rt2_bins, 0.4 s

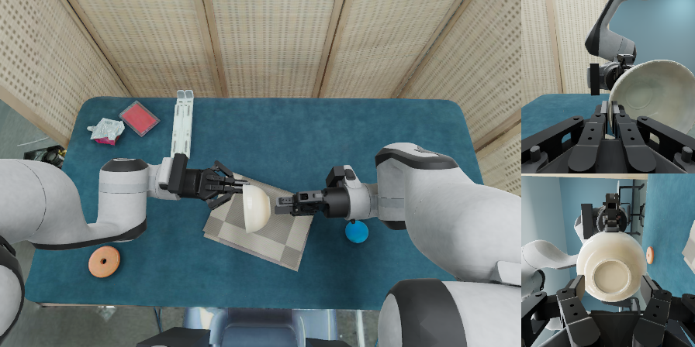R 420 -40 202, -13 99 0, -1 0 -100, 64. L 463 58 203, 0 -100 1, -100 0 0, 5. Camera 235 -10 864, 37 3 -93, 7 -100 -1

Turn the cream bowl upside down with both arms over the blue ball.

0 127 135 129 128 128 128 63 128 128 128 128 128 128 254
